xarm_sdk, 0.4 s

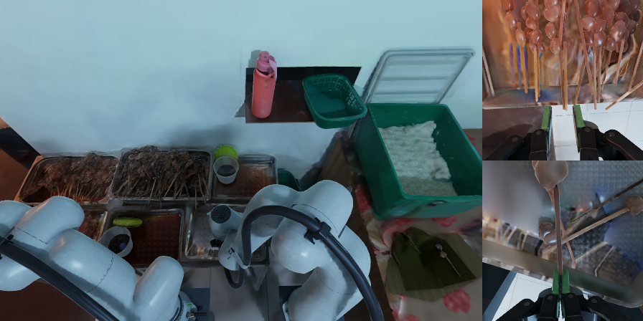R 252 56 109, 0 0 -100, 36 -93 0, 5. L 256 842 160, -4 -1 -100, 0 -100 1, 28. Camera -89 -6 1277, 56 -1 -83, -2 -100 0
right.set_servo_cartesian([251.8, 55.8, 109.3, -179.8, 0.0, 21.2])
right.set_gripper_position(46)
left.set_servo_cartesian([256.1, 841.6, 160.3, 179.4, 2.5, -0.2])
left.set_gripper_position(267)

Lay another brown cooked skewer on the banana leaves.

right.set_servo_cartesian([250.4, 47.3, 161.9, -180.2, 0.1, 22.3])
right.set_gripper_position(0)
left.set_servo_cartesian([256.0, 841.5, 160.2, 179.4, 2.4, -0.2])
left.set_gripper_position(266)
